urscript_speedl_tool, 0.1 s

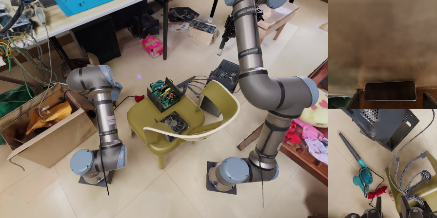R 338 569 807, -29 96 -4, 14 0 -99, 30. L -576 1201 709, -72 52 -47, 55 0 -84, 87. Camera 1225, 0 85 52, 100 -1 0

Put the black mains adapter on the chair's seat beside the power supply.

speedl(in_tool([0.000, 0.000, 0.000, 0.00, 0.00, 0.00]), a=5) # right
rq_move(167) # right
speedl(in_tool([-0.002, 0.002, 0.015, -0.02, -0.01, 0.01]), a=5) # left
rq_move(0) # left
